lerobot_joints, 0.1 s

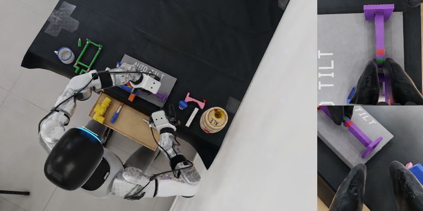R joints -49 -67 90 -12 45 -6 -31, 303 -105 43, 79 42 -45, 60 -69 40, 28. L joints -76 24 -73 40 -29 27 -50, 333 -11 39, 2 -48 -88, -100 -5 1, 10. Camera 101 -177 1220, 16 9 -98, 49 -87 0
{"right_j1.pos": -49.2, "right_j2.pos": -67.3, "right_j3.pos": 90.0, "right_j4.pos": -11.9, "right_j5.pos": 45.5, "right_j6.pos": -6.3, "right_j7.pos": -31.0, "right_grip.pos": 36, "left_j1.pos": -76.1, "left_j2.pos": 24.0, "left_j3.pos": -72.6, "left_j4.pos": 39.7, "left_j5.pos": -29.3, "left_j6.pos": 26.9, "left_j7.pos": -49.6, "left_grip.pos": 13}

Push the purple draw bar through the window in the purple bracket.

{"right_j1.pos": -49.2, "right_j2.pos": -67.3, "right_j3.pos": 90.0, "right_j4.pos": -11.9, "right_j5.pos": 45.5, "right_j6.pos": -6.3, "right_j7.pos": -31.0, "right_grip.pos": 37, "left_j1.pos": -76.5, "left_j2.pos": 22.8, "left_j3.pos": -72.6, "left_j4.pos": 40.7, "left_j5.pos": -29.3, "left_j6.pos": 27.4, "left_j7.pos": -49.3, "left_grip.pos": 0}
